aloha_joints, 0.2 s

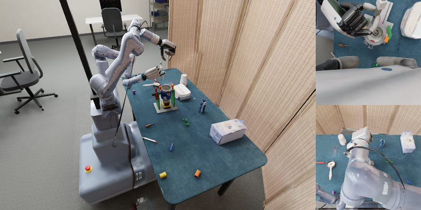R joints 121 -64 47 -65 72 84 -131, 448 23 432, -13 -2 -99, 96 25 -13, 28, tips -8 108 111, -24 134 134, -28 82 82, -48 88 81, -64 89 70. L joints -65 -105 2 -97 66 110 129, 436 98 299, 84 52 -15, 53 -73 43, 13, tips -17 110 101, -2 124 133, 8 89 66, 27 85 67, 45 85 61. Camera 66 -923 873, 24 73 -65, 95 -32 -1
[-1.130, -1.831, 0.029, -1.690, 1.159, 1.925, 2.255, 0.13, -0.017, 0.110, 0.101, -0.002, 0.124, 0.133, 0.008, 0.089, 0.066, 0.027, 0.085, 0.067, 0.045, 0.085, 0.061, 2.109, -1.112, 0.824, -1.128, 1.252, 1.466, -2.283, 0.28, -0.008, 0.108, 0.111, -0.024, 0.134, 0.134, -0.028, 0.082, 0.082, -0.048, 0.088, 0.081, -0.064, 0.089, 0.070]

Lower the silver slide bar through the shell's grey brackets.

[-1.195, -1.780, 0.066, -1.682, 1.179, 1.848, 2.265, 0.00, -0.017, 0.109, 0.101, -0.002, 0.125, 0.133, 0.008, 0.089, 0.066, 0.027, 0.085, 0.067, 0.045, 0.085, 0.061, 2.109, -1.112, 0.824, -1.128, 1.252, 1.466, -2.283, 0.34, -0.008, 0.108, 0.111, -0.024, 0.134, 0.134, -0.028, 0.082, 0.082, -0.048, 0.088, 0.081, -0.064, 0.089, 0.070]
